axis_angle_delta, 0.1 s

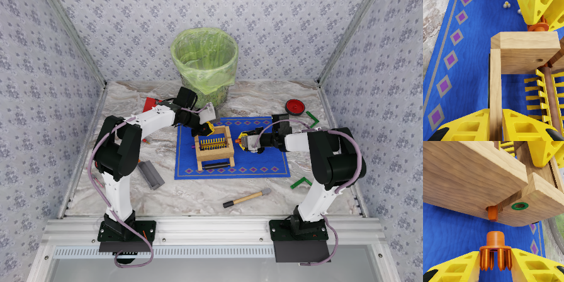R 348 -127 59, 27 82 -50, 79 11 61, 24. L 388 2 91, 10 -70 -70, -99 -13 -1, 8. Camera -112 -2 853, 50 0 -87, 0 -100 -1

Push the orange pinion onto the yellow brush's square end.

right position: -0.7 0.8 -0.5; rotation: -0.07 1.00 -0.03 14.3; gripper: 0.0
left position: 0.1 1.0 -1.0; rotation: 0.00 0.63 -0.78 1.6; gripper: 0.0
